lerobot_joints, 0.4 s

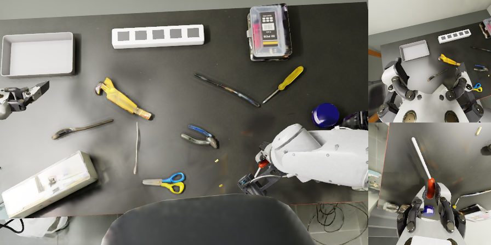R joints 32 -39 -58 -127 -54 -37 37, 268 -229 54, 1 2 -100, 79 61 2, 22. L joints 79 -54 -112 -125 36 -5 -77, 456 342 294, 78 -23 -58, -26 -96 4, 121. Camera 199 5 969, 20 -1 -98, -6 -100 0
{"right_j1.pos": 32.4, "right_j2.pos": -39.5, "right_j3.pos": -58.3, "right_j4.pos": -127.0, "right_j5.pos": -54.1, "right_j6.pos": -36.8, "right_j7.pos": 36.7, "right_grip.pos": 18, "left_j1.pos": 79.0, "left_j2.pos": -54.0, "left_j3.pos": -111.7, "left_j4.pos": -124.8, "left_j5.pos": 35.8, "left_j6.pos": -4.5, "left_j7.pos": -77.0, "left_grip.pos": 100}

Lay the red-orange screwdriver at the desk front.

{"right_j1.pos": 20.6, "right_j2.pos": -41.4, "right_j3.pos": -44.8, "right_j4.pos": -127.8, "right_j5.pos": -14.2, "right_j6.pos": 6.0, "right_j7.pos": 59.2, "right_grip.pos": 0, "left_j1.pos": 79.0, "left_j2.pos": -54.0, "left_j3.pos": -111.7, "left_j4.pos": -124.8, "left_j5.pos": 35.8, "left_j6.pos": -4.5, "left_j7.pos": -77.0, "left_grip.pos": 100}
